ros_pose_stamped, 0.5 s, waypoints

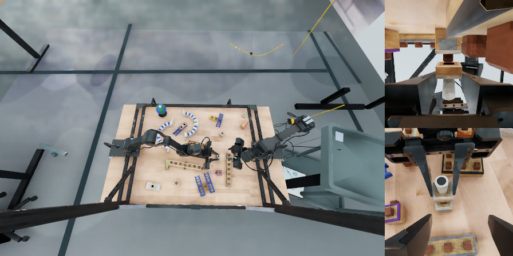R -50 -210 119, 14 64 -75, 98 -21 0, 54. L -59 -144 63, -11 -96 -25, 99 -11 -1, 31. Camera -290 22 1046, 41 1 -91, 2 -100 0
right_pose: {position: {x: -0.0496, y: -0.2098, z: 0.1190}, orientation: {x: -0.727, y: -0.590, z: -0.273, w: 0.222}}
right_gripper: {position: 0.0544}
left_pose: {position: {x: -0.0586, y: -0.1436, z: 0.0631}, orientation: {x: 0.588, y: 0.527, z: -0.460, w: 0.406}}
left_gripper: {position: 0.0310}

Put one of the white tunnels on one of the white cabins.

right_pose: {position: {x: -0.0491, y: -0.2096, z: 0.1184}, orientation: {x: -0.728, y: -0.589, z: -0.273, w: 0.223}}
right_gripper: {position: 0.0553}
left_pose: {position: {x: -0.0604, y: -0.1516, z: 0.0651}, orientation: {x: 0.578, y: 0.524, z: -0.469, w: 0.415}}
left_gripper: {position: 0.0000}
